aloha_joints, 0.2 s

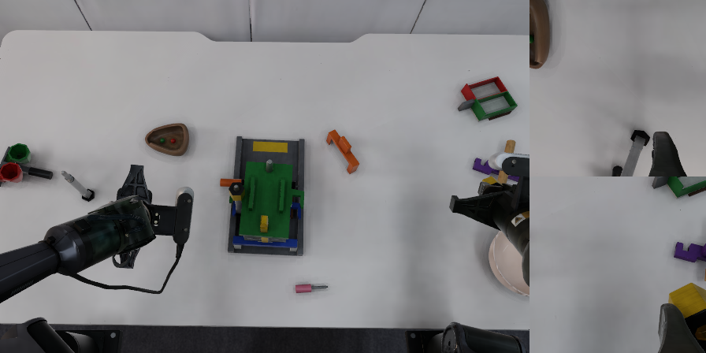R joints -14 47 -25 -3 26 -5, 237 -368 220, 67 -15 -73, -15 -99 7, 25. L joints -41 83 -34 38 44 25, 234 228 130, 37 23 -90, -93 10 -35, 36. Camera -1 1 858, 38 0 -92, -1 -100 0
[-0.722, 1.452, -0.596, 0.660, 0.773, 0.428, 0.36, -0.236, 0.813, -0.437, -0.054, 0.456, -0.079, 0.25]

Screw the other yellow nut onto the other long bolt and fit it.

[-0.692, 1.582, -0.621, 0.790, 0.856, 0.491, 0.36, -0.140, 0.710, -0.398, -0.101, 0.386, 0.116, 0.00]
